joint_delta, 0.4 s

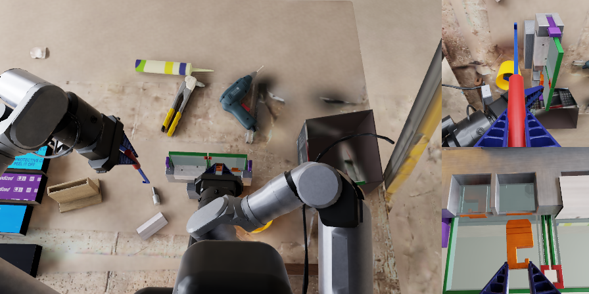R joints -114 -29 100 -121 -45 89 -139, 428 8 219, 75 -2 -66, 3 100 0, 20. L joints -127 84 -97 -85 -41 -89 150, 372 202 402, -1 -34 -94, 100 -3 0, 16. Camera 55 -18 1173, 41 2 -91, 2 -100 -1

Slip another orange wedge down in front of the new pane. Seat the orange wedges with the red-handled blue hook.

R510497509508517486505497 L500499500500501499501484
